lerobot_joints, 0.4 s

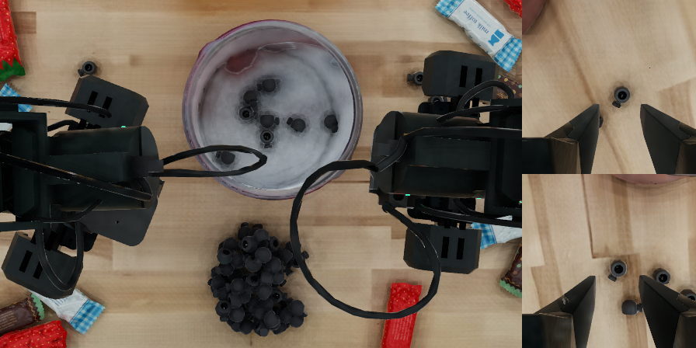R joints -4 92 54 -39 1 3, 22 -158 49, 3 21 -98, 99 -11 0, 30. L joints 2 97 58 -40 6 24, -5 141 50, -9 -20 -98, -93 38 1, 28. Camera 2 -1 713, 2 -1 -100, 0 -100 1
{"right_j1.pos": -4.2, "right_j2.pos": 91.9, "right_j3.pos": 53.6, "right_j4.pos": -39.2, "right_j5.pos": 0.6, "right_j6.pos": 2.6, "right_grip.pos": 37, "left_j1.pos": 2.5, "left_j2.pos": 97.2, "left_j3.pos": 57.9, "left_j4.pos": -40.1, "left_j5.pos": 5.8, "left_j6.pos": 23.6, "left_grip.pos": 35}

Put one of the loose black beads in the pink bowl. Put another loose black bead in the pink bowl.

{"right_j1.pos": -4.1, "right_j2.pos": 92.3, "right_j3.pos": 53.4, "right_j4.pos": -39.2, "right_j5.pos": 0.6, "right_j6.pos": 2.6, "right_grip.pos": 37, "left_j1.pos": 2.2, "left_j2.pos": 97.3, "left_j3.pos": 57.5, "left_j4.pos": -40.1, "left_j5.pos": 5.9, "left_j6.pos": 23.8, "left_grip.pos": 36}
